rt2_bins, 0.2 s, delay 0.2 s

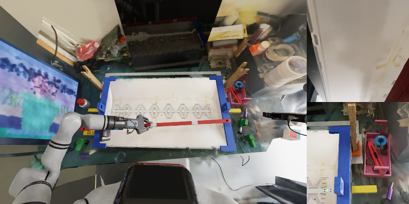R 279 -432 243, 34 0 -94, -1 -100 -1, 31. L 255 53 132, 6 -79 -61, 100 7 1, 16. Camera 146 -4 750, 35 6 -94, 2 -100 -6

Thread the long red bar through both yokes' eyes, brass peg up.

0 128 128 128 128 128 128 132 146 135 122 128 128 128 255
